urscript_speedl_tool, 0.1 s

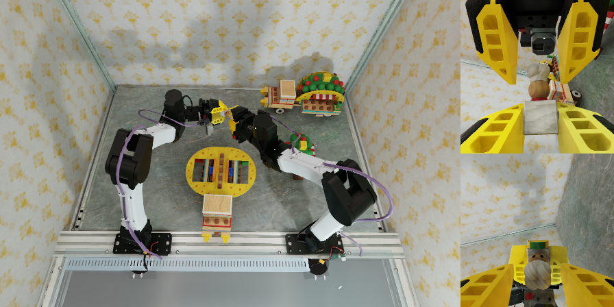R 11 723 562, -59 20 78, 1 97 -24, 45. L -18 732 589, 100 1 9, 1 96 -27, 26. Camera 954, 1 87 49, 100 -1 0

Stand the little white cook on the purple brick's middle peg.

speedl(in_tool([0.000, 0.000, 0.000, 0.00, 0.00, 0.00]), a=5) # right
rq_move(255) # right
speedl(in_tool([0.000, 0.000, 0.000, 0.00, 0.00, 0.00]), a=5) # left
rq_move(255) # left
